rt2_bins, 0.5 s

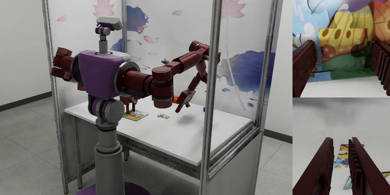R 566 -81 56, -21 40 -89, -97 -19 14, 12. L 421 218 18, 0 0 -100, -100 5 0, 49. Camera -1027 -1152 845, 72 61 -34, 65 -76 0

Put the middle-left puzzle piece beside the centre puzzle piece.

0 128 128 128 128 128 128 224 128 129 128 129 128 129 163
